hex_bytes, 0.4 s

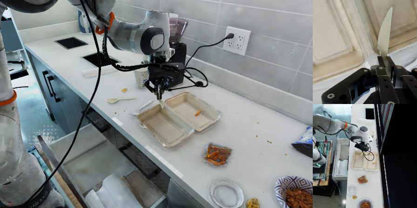R 11 491 743, 3 100 -2, -97 2 -24, 10. Camera 576, 0 58 81, 100 0 0

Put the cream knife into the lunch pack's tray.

98F63E7FF8097FF693FF7
